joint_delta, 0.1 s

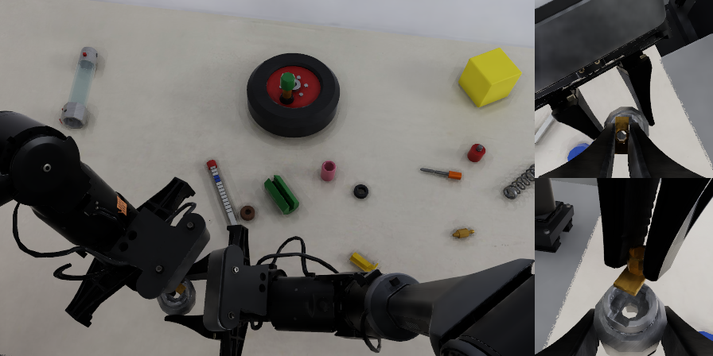R joints 46 110 -35 -55 -56 9, 180 67 96, -2 91 -40, 99 8 13, 44. L joints -36 82 -54 -24 59 93, 177 69 168, -8 -36 -93, -88 46 -10, 9. Camera 10 -61 722, 48 7 -87, 14 -99 0

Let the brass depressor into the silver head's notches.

R500508495495507504456 L515532528461473526491
